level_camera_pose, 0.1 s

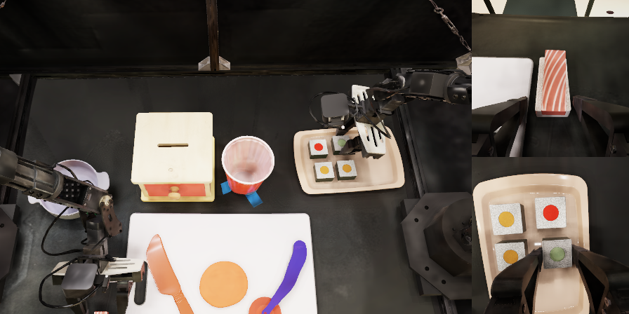R 239 835 445, -34 94 -2, -8 -1 100, 36. L -221 848 90, 2 58 -82, -100 -1 -3, 49. Camera 866, 2 90 44, 100 -2 0
R560709361466594498492499600036 L445712273502558418400499497049

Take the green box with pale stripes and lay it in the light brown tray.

R560709361466594497491500600048 L445712272502558419400499498051
